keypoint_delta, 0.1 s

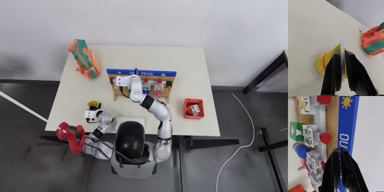R -58 741 496, -15 71 69, 1 -70 71, 0. L -346 978 415, -71 38 59, 26 -64 73, 6. Camera 1069, 1 89 46, 100 -1 0

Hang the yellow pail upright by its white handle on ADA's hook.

R500500500500500500500500500 L507488517492521478494507482
